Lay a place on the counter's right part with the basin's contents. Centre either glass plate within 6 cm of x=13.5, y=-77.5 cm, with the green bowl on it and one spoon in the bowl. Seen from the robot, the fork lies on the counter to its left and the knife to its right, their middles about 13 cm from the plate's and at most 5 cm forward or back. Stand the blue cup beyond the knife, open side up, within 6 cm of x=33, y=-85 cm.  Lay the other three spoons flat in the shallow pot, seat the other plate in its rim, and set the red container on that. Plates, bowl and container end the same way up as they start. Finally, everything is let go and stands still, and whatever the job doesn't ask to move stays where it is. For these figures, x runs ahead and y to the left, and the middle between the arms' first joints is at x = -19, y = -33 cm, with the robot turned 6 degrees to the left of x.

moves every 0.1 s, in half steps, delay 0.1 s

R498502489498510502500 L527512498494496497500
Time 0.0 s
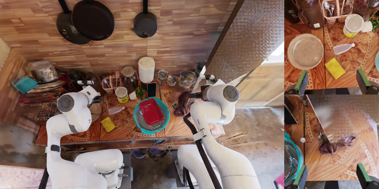C560 R586710368496588547600502505090e577664218 L420706360496587550600502503091e444665211

R497504481495520505500 L552524494491494494500
R495506471493530507500 L578534493485490491491
R496506461491534507500 L597538490484490489491
R497506455489536506500 L603540490482488489493
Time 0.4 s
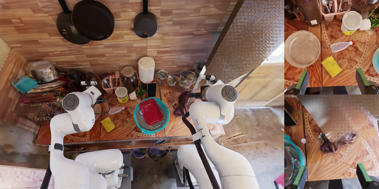C560 R585711367498589545600505496090e575664218 L426710360497589546600501506085e444664211

R498504463491528505500 L576528492487490490500
R498504463493528505500 L576528492485490490494
R496504463493530507500 L581530491485488490494
R494506461490536509500 L593536489482488487495
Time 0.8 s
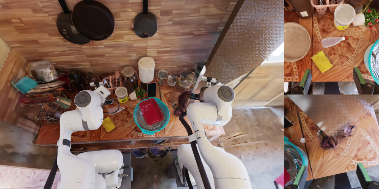C560 R585712363501591542598507482090e571666217 L437715359498592540599498510078e444662213

R495504467493528507500 L575526490485490490500
R497504469493528505500 L577528490485490490494
R497504469491530507500 L583528491485490490494
R495504467491534507500 L595530489482488489500
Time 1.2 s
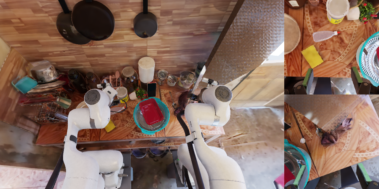C560 R584713360504592538594509468090e567667216 L447720357500594534599494515072e443660215

R496500473491528505500 L578522493485490491500
R496498477491528505492 L580522493485490491495
R495498479491530507492 L584522493484490489495
R495498479490534509494 L597526491482488489500
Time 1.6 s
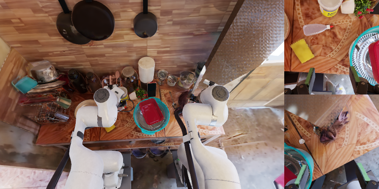C560 R584714357506594534589511455085e564668216 L457725356502596528598492519066e443657218

R497494483491528507500 L578518493485490491500
R496492485491528507493 L582520493483490491494
R494492487489532506493 L588522494484488489494
R492494489489534508500 L599526492482488489495
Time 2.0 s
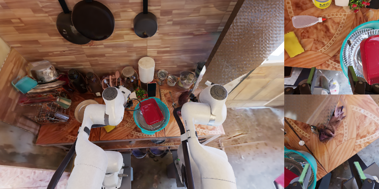C560 R584715355507595530581512443078e560668217 L468729355505597522597490524061e443653223

R493494491489528506500 L580520495485490491500
R493496493489528506494 L584520495483490491495
R493496495487530508494 L588522496484490489495
R491496494487532508500 L592524497484490489500
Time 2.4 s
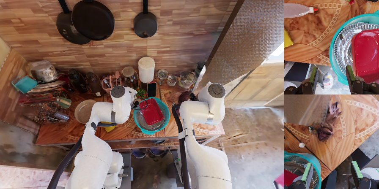C560 R583716354509596527572512432071e557668219 L478734353508599515595488529055e443649229

R492496497487526508500 L582520497487490490500
R492496497487528508493 L573516500489492492500
R492496497486530510493 L564512502491492492500
R490496496487530508500 L560510504493492493500
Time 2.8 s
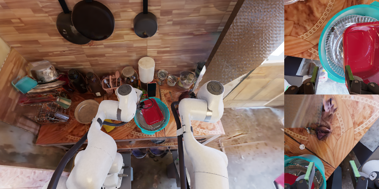C560 R583717353509597522562512422065e554666221 L487738352510599508594488533053e444646235

R490494496489526508500 L554508505495492493500
R492494497491520507500 L544502505497494493500
R491494494489528508494 L534498505499496494500
R489498492484540512494 L525494506
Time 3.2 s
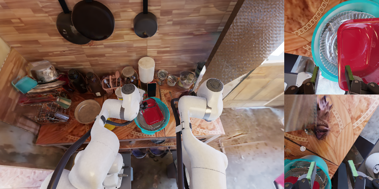C560 R582718353508598518552511415061e552664224 L492740352512599505593487536053e444644239

R487500492482548513489 L521494506
R487500494479554515493 L521492506
R487500496479554515489 L519492505
R485500495479556515494 L517494505
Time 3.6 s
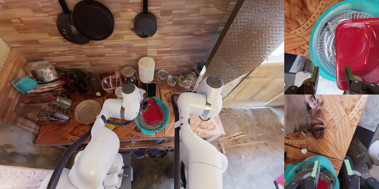C560 R582719351506599511531508405048e548662228 L493740352513599505592486536053e444644240

R486498498482548513493 L512496502
R486496498484542512500 L506500501
R488492498489528508500
R488490498491516507500
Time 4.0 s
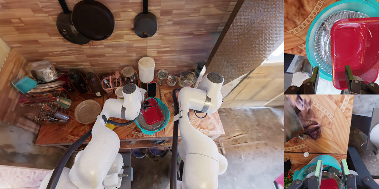C560 R581720351502600504509503400040e545659233 L495739352514599506592485537053e444643240

R488490500493508505500
R490490500493506503500
R490490500495504503500
R490490498495504503500
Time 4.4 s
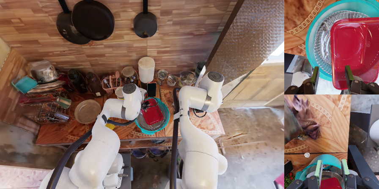C560 R581720350501600502505502400040e545658235 L495739352514599506592485537053e444643240

R492490501495502503500
R496494501
hold
hold
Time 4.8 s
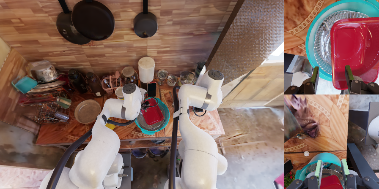C560 R579719350500600500504500400040e544658236 L495739352514599506592485537053e444643240

hold
hold
hold
hold
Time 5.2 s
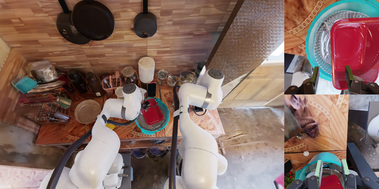C560 R579719351500600499503500400040e545657237 L495739352514599506592485537053e444643241

L502520500
L506542501
L510564502
L510580500
L510578500
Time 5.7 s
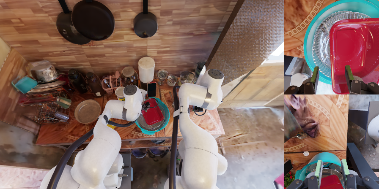C560 R579719351500600499503500400040e545657237 L496744353514599506592485537053e445643243

L510572500
L508552499
L505534497
L503518496
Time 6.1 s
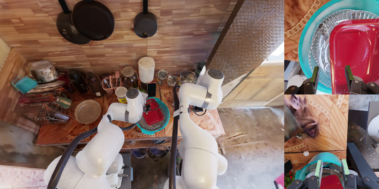C560 R579719351500600500503500400040e545657237 L498753353514599506592485537053e446641249

L500510498
L501506496
L499506496
L499506496500502500460
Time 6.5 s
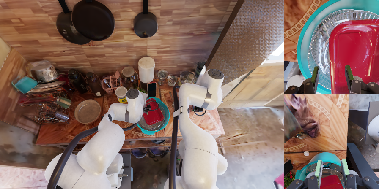C560 R579719351500600500503500400040e544657237 L498755353514599506592485537053e446640250

L499504496500502500460
L500502498500502500460
L500500500500502500460
L500498500500502500470
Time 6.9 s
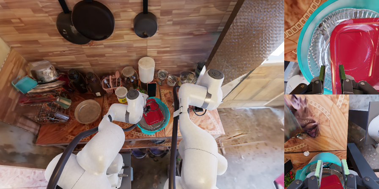C560 R579719351500600500504500400040e544657236 L498755353514599505592485537025e446640250

L500498500500500500480
L500498500500500500490
L500500500500500500492
L500500500500500500492
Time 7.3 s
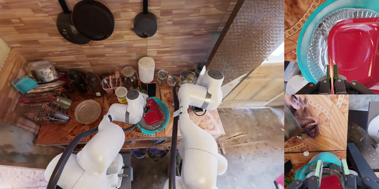C560 R579719351500600500504500400040e544657236 L498755353514599506592485537008e446640250

L500500500500500500492
L500500500
hold
L500500500
hold
L500472500
L500444500
L498422500
L496406499
L492426499
L490450496
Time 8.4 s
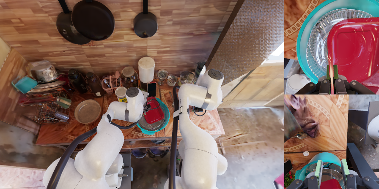C560 R579719350500600500504500400040e544657236 L499748353515599506592484536008e446641246

L487472496
L487484496
L486486498
L488486498
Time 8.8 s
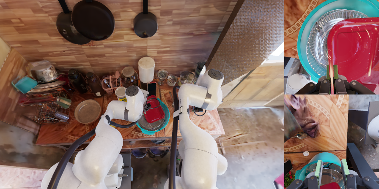C560 R579719350500600500504500400040e544657236 L499744353516599507592483536008e445642244

L490486500
L494490501
L496494501
hold
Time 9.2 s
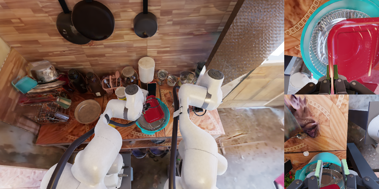C560 R579719350500600500504500400040e544657236 L498743353514599505592485536008e445642243

hold
hold
hold
R491500492498510502500 L469506501500506500492
R483502483495520505500 L441510502500510500492
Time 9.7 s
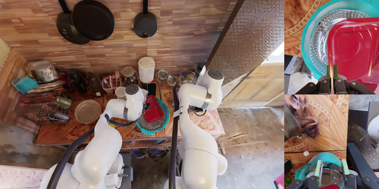C560 R579719350500600500504500400040e544657236 L498743353514599505592485537007e445642243

R472504475490528509500 L415516502500516500492
R466504470488534510500 L399520498502520500492
R464502470488536510500 L395522495502522500492
R473500477491530507500 L422518491502518500492
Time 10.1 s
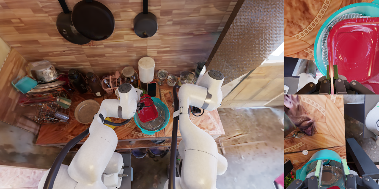C560 R576720348495600497493496400040e544658236 L487744354514599504593486533007e443642243

R474502475491530507500 L424516492502520498492
R474502473489532506500 L420518491502522498492
R470504471489536508500 L408520493502524498492
R477502478491530505500 L426518492502518498492
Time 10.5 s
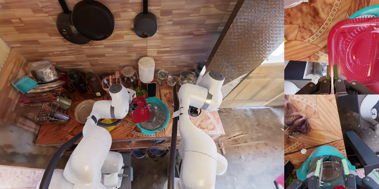C560 R572720344490599494481492402040e543659235 L475745354514599503596486526007e442643241

R475504478489530504500 L424520492502518498492
R472504475489532504500 L422522491502520500492
R468506471487536506500 L410524491502524500492
R475504478489530504500 L430522493502520498492
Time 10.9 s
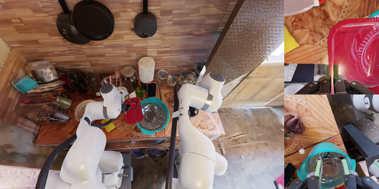C560 R568721341485598491469487406040e542660234 L463747354514599502597486520007e441643240

R475504478489530504500 L434534493502518498492
R472504475489534506500 L436548494502518498492
R468504472487536506500 L427560498502520498492
R475504478489530504500 L445554503502516498492
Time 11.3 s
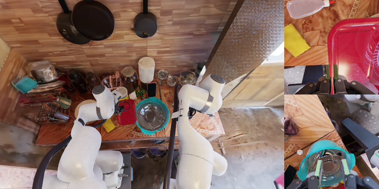C560 R564721338479597489458481411040e540662233 L452751353514599501598486514007e441643241

R477508482489530504500 L454570507502514498492
R474510486489534504500 L464584510502512498492
R470514487487536506500 L464600510502512500492
R475512490489530504500 L472584508502510500492
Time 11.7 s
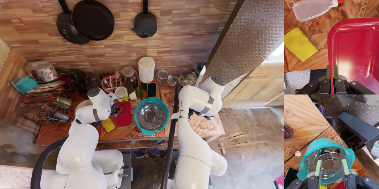C560 R561722335474596488448476418040e538664232 L445758354515599501598485510007e440641246

R477516494489530504500 L476590508502508500492
R476520498487534506500 L480594509502508500492
R471524501487536508500 L480606509502506498492
R477520502487530506500 L487588506502506498492
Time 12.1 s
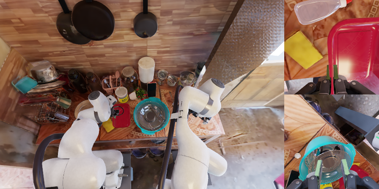C560 R557724335469594488439471426040e536666233 L441769355514599501599486508007e439638256

R474532512487536506500 L491588507
R470542523484544510500 L495586507503504496492
R465558539482550511500 L501568506503504496492
R467570553480554511500 L502550502
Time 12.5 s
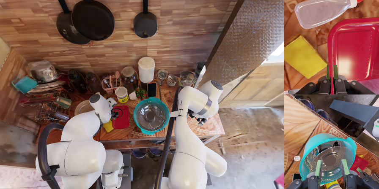C560 R552729336462592488430463438040e534666235 L439780356514599501599486508007e438637268

R480556547485542508500 L504530501
R479558553484542510500 L506516503502504498492
R474560559482544511500 L505510505504504499492
R480548549484536510500e491470557 L505508505505504497492
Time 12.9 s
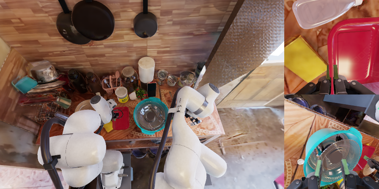C560 R548737342455589491422456456040e531665240 L439784355514599500599486508007e438637274

R477556551482538509500e492468563 L506510503
R477558555484542512500 L502510500
R480550549486536510500 L500508498
R480550545486534510500 L500504498
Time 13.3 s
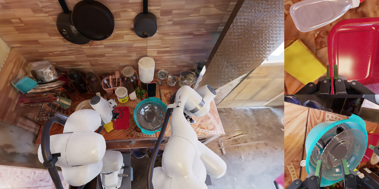C560 R544744348449586495418450472040e530662245 L439785356515599501599485506007e437637275

R483544542487532508500
R483542542487530508500
R486538538487526506500
R489532533489522506500
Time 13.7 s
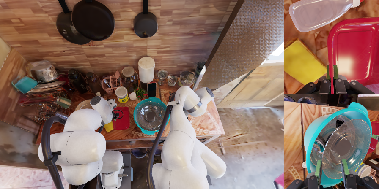C560 R542750352445583498418445485040e530659250 L439785356515599501599485506007e437637276

R489528529491520505500
R492524527491518505500
R492524525491516505500
R492524523491516503500
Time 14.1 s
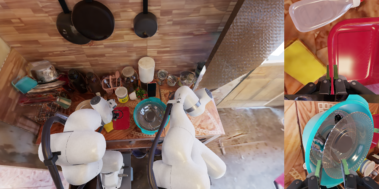C560 R540753355443582500418443493040e530657253 L439785356515599501599485506007e437637276

R492524523491516503500e498488534
R493520521493514503500
R495516517494510501500
R499512516496508501500
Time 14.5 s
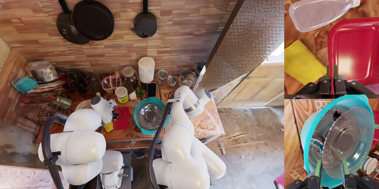C560 R539754356442581501419442497040e530656255 L439785356515599501599485506007e437637276

R500510514496508501500
R500510514496508501500
R500510512496506501500
R498508510496504499500
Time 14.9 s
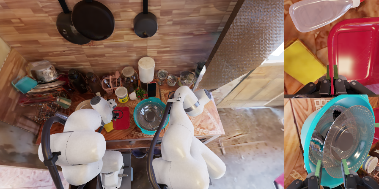C560 R539755357441581502419441499040e530656256 L439785356515599501599485506007e437637276

R499504508
R497500508
R497496508
R497496506
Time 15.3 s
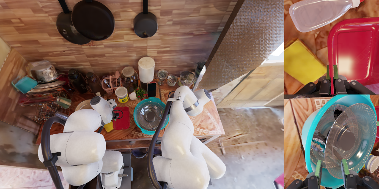C560 R539756358441581501419441502040e530656258 L439785356515599501599485506007e437637275

R498496502
hold
hold
hold
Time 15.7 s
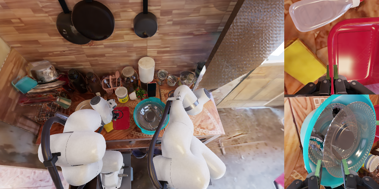C560 R539756359441581501419441501040e530655258 L439785356515599501599485506007e437637275

hold
R492512497 L500514500
R485526495500500502500 L500526500
R477538494 L500540500
R475548492 L498552502
R477548490 L497556504
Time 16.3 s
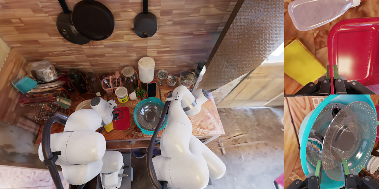C560 R536759359441581501419441502040e530655259 L440787355516599502598484507007e437637277

R480544489 L495556505
R485532490 L495546505
R491522490 L494534509
R497514491 L494524511
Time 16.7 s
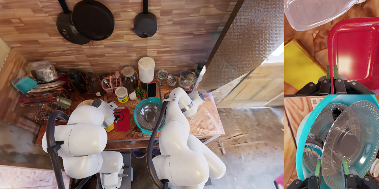C560 R533764358441581500419441503040e531654260 L440792354516599502598484507007e438638283

R501510492 L496516513
R501510492 L495512515
R501508492 L495512515
R501502492504498513492 L496512513500504502530
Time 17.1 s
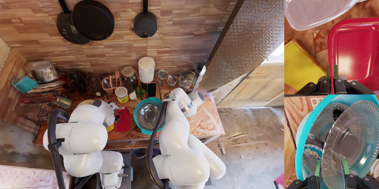C560 R533765358441581501419441503040e531654261 L440793354516599501599484507007e438638285

R501494494502498523492 L496512512500504502530
R500482498502500537483 L495482507500502502530
R500470500500500549488 L491452503498502502520
R498464502499500555480 L494420501500504502513
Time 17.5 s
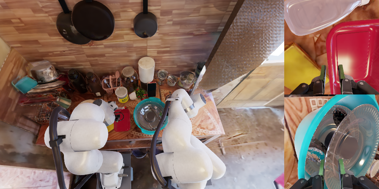C560 R533765357435576502424435501024e534651263 L439794356515599501599485505032e438638286

R495460503499500555488 L496396497500504500500
R493460505500500553490 L499382492502506500500
R496442501500498547486 L519380493508518503510
R496420497499498544488 L537384496511528506510
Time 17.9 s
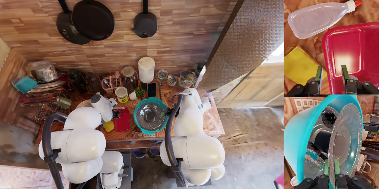C560 R533762357420559503441420501011e543645274 L440783359516599502599484499041e437637276

R499406494499498530490 L555390501513538508516
R504402488499496516493 L564396502515544509508
R504422487501494508494 L564404502515546509516
R500438488499494504494 L558410503513546510509
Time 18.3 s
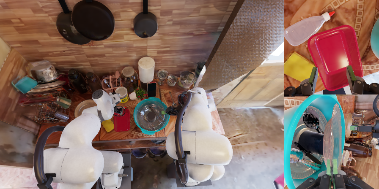C560 R533753357412546505454411501006e548642277 L449768363515599507597486480060e437638261

R496454487498494502494 L539430496509536510507
R496462487496494501494 L537434498509536510508
R498464488495496503494 L536434500511536510509
R498466488495496503494 L531442497509532510508
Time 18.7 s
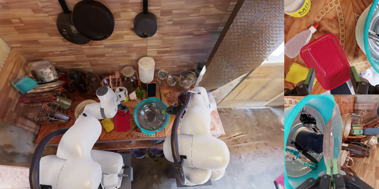C560 R533751357412547504453412500006e545644274 L457757366516598511591490461073e436639254

R497468491495496503494 L529444497507530509509
R497476493 L523448494506526511509
R496486497 L519454495504524511506
R496494499 L513458492504522511500
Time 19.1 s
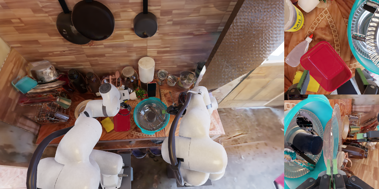C560 R533747355411546502454411501006e544645272 L464750368516598514584494447086e435639252

L508466491503518509500
L502472490503514509505
L498476488503510509505e508508473
L498478488501510508500
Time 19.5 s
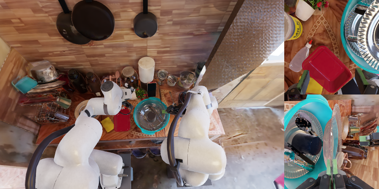C560 R533747355411546502454411501006e543645271 L468746369517597515579496439089e434640251

L498478486501510508500
L496478487501508508500
L496480487501506508500
L492484485499504508500
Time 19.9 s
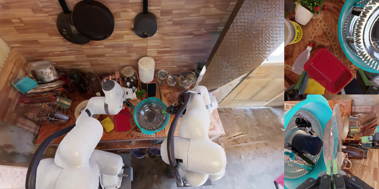C560 R533747355411546502454411501006e543645272 L470743370517597516576498435091e435640250

L490488484499502508500
L487490482499502508500
L487492482497500508500
L485494481497500506500
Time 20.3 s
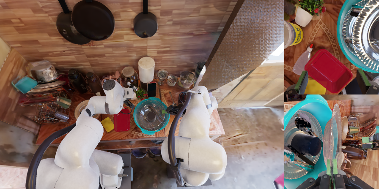C560 R532747355411545501455411501006e543645272 L470743370516597517575499434091e435640250

L484494483497500506500
L484494485499500506500
L485494490501498506500
L489498494
